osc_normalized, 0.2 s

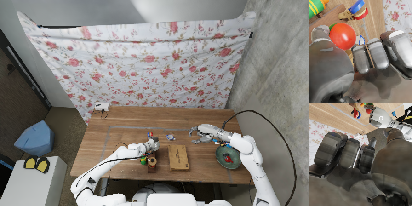R 386 -161 470, -9 58 -81, -97 -23 -6, 24, tips -56 -145 233, -53 -176 233, -29 -144 135, -8 -146 131, 11 -151 124. L 494 87 180, 63 33 -70, 50 -86 4, 54, tips -74 135 225, -75 202 225, -32 151 125, -12 153 123, 9 160 116. Camera -103 62 1332, 67 0 -75, 0 -100 0

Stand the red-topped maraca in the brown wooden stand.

[0.000, 0.000, 0.000, 0.000, 0.000, 0.000, 0.47, 0.000, 0.000, 0.000, 0.000, 0.000, 0.000, 0.000, 0.000, 0.000, 0.000, 0.000, 0.000, 0.000, 0.000, 0.000, -0.002, 0.002, -0.036, 0.000, 0.000, 0.000, 0.75, 0.000, 0.000, 0.000, 0.000, 0.000, 0.000, 0.000, 0.000, 0.000, 0.000, 0.000, 0.000, 0.000, 0.000, 0.000]
